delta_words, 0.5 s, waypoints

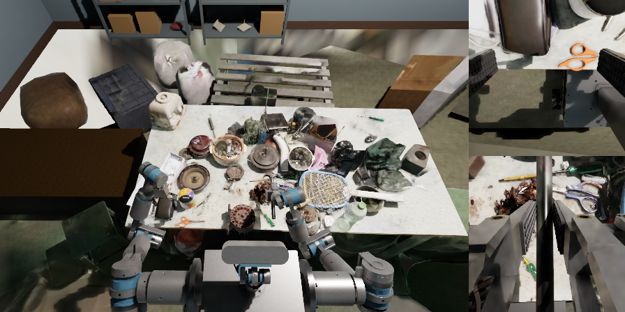R 188 1195 596, 7 84 54, 100 -6 -4, 18. L -350 1224 532, 0 100 1, 100 0 -2, 93. Camera 1372, 0 83 56, 100 1 0

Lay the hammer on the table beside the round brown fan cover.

R left 60 up 74 away 26 tipaway 1 ccw 1 tipleft 7 close 18 L right 0
